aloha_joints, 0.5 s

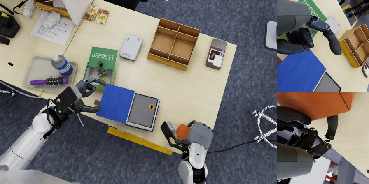R joints 6 1 21 -94 73 18 29, 325 -181 16, 1 5 -100, 99 -16 0, 59, tips 22 88 51, 7 165 134, -22 86 78, -43 102 81, -63 119 75. L joints 7 14 -14 -104 6 -10 -2, 335 169 209, 15 -97 -18, -99 -15 0, 76, tips 20 -57 54, 17 -166 142, -18 -102 59, -38 -117 64, -56 -130 67. Camera 195 -10 851, 28 9 -96, 29 -96 0
[0.127, 0.249, -0.239, -1.823, 0.100, -0.168, -0.043, 0.74, 0.020, -0.057, 0.054, 0.017, -0.166, 0.142, -0.018, -0.102, 0.059, -0.038, -0.117, 0.064, -0.056, -0.130, 0.067, 0.103, 0.018, 0.361, -1.637, 1.269, 0.308, 0.507, 0.58, 0.022, 0.088, 0.051, 0.007, 0.165, 0.134, -0.022, 0.086, 0.078, -0.043, 0.102, 0.081, -0.063, 0.119, 0.075]

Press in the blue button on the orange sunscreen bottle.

[0.129, 0.246, -0.237, -1.823, 0.100, -0.168, -0.043, 0.83, 0.020, -0.057, 0.054, 0.017, -0.165, 0.142, -0.018, -0.102, 0.059, -0.038, -0.117, 0.064, -0.056, -0.130, 0.067, 0.128, 0.031, 0.322, -1.841, 1.166, 0.460, 0.498, 0.12, 0.022, 0.088, 0.051, 0.007, 0.165, 0.134, -0.022, 0.086, 0.078, -0.043, 0.102, 0.081, -0.063, 0.119, 0.075]
